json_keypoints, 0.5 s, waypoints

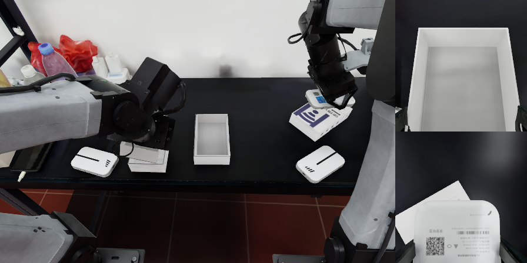R 391 -314 88, 5 -49 -87, -99 -13 1, 63. L 267 147 92, 57 18 -80, -4 -97 -25, 81. Camera -94 -8 519, 65 6 -76, 4 -100 -4
{"right": {"points": [385.2, -255.0, 192.5, 432.3, -308.6, 87.6, 350.3, -319.2, 88.8]}, "left": {"points": [198.9, 125.8, 188.1, 265.2, 98.6, 79.5, 269.2, 196.3, 104.3]}}

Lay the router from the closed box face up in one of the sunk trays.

{"right": {"points": [385.3, -255.0, 192.6, 429.3, -309.0, 87.6, 353.2, -318.8, 88.8]}, "left": {"points": [199.8, 124.0, 185.6, 267.3, 102.4, 78.7, 270.7, 190.0, 101.5]}}
